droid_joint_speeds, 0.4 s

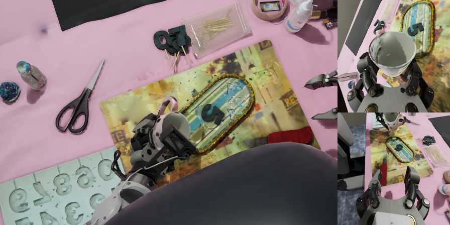R joints -26 -2 -14 -83 -76 -41 -57, 271 -354 126, 20 88 -44, 97 -23 -1, 65. L joints 62 -57 -15 -108 90 14 -31, 337 -39 85, 63 -58 -52, -77 -44 -46, 81. Camera 183 12 1005, 20 -8 -98, -38 -93 0

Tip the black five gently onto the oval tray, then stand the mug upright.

[0.00, 0.00, 0.00, 0.00, 0.00, 0.00, 0.00, 0.46, 0.37, 0.15, -0.27, 0.11, -0.49, 0.01, 0.87, 0.67]
